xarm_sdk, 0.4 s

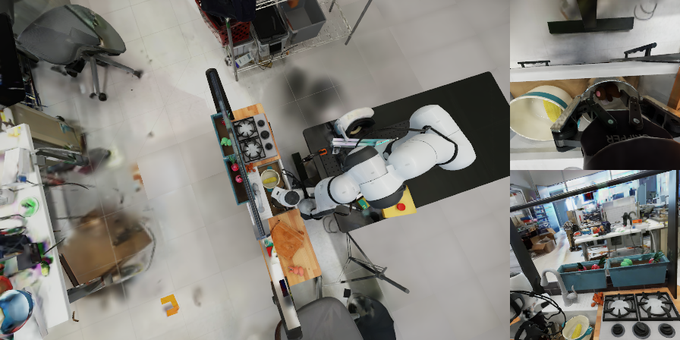R 544 69 47, 0 -1 -100, -1 100 -1, 64. Camera 721 45 1360, -4 -15 -99, -96 27 0
arm.set_servo_cartesian([543.6, 69.0, 46.7, -179.7, -0.2, -179.3])
arm.set_gripper_position(609)

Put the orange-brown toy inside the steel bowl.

arm.set_servo_cartesian([543.6, 69.0, 101.8, -179.7, -0.1, -179.3])
arm.set_gripper_position(604)
